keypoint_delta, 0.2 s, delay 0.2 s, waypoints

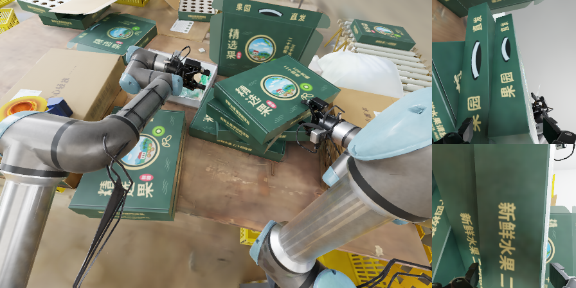R 380 536 560, -36 37 86, -21 -93 31, 88. L 7 525 693, 97 20 -16, 16 -96 -24, 87. Camera 767, 6 81 58, 100 -8 0

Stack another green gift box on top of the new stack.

R494503510500488505505509498 L499499500502496500500505502
